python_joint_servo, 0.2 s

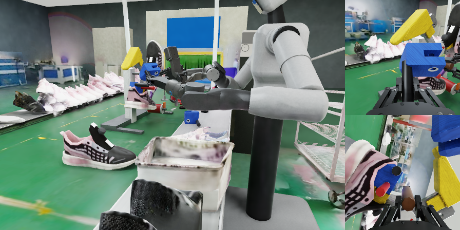R joints 34 6 -63 -101 -93 39 45, 515 114 228, 94 33 -10, 2 25 97, 21. L joints 15 49 -11 -103 -57 -5 -34, 484 290 245, 80 -58 14, -59 -80 4, 17. Camera 146 1144 328, 27 -93 -25, -96 -28 1
right.servo_j([0.599, 0.096, -1.106, -1.769, -1.616, 0.675, 0.779])
right.gripper.move(0.021)
left.servo_j([0.265, 0.861, -0.184, -1.794, -0.993, -0.095, -0.600])
left.gripper.move(0.017)

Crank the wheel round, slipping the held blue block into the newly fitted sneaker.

right.servo_j([0.553, 0.083, -1.070, -1.768, -1.535, 0.701, 0.643])
right.gripper.move(0.000)
left.servo_j([0.324, 0.849, -0.179, -1.839, -1.069, 0.016, -0.554])
left.gripper.move(0.000)
